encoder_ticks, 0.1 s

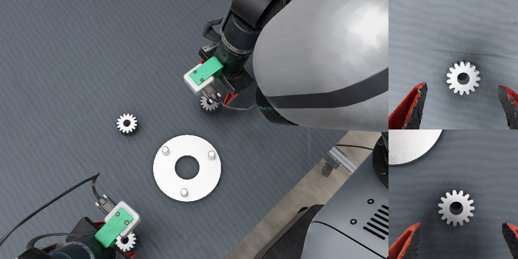R joints 17 147 -53 -29 -73 12, 326 -70 64, 4 33 -94, 99 -13 -1, 67. L joints -10 107 -38 26 60 15, 241 269 67, 2 -34 -94, -100 -8 1, 67. Camera 122 193 805, 22 -22 -95, -70 -71 0
2244,3717,1443,1714,1220,2189,67,1931,3269,1617,2346,2728,2214,67

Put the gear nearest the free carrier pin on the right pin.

2246,3728,1434,1714,1219,2177,66,1932,3262,1614,2343,2721,2231,66
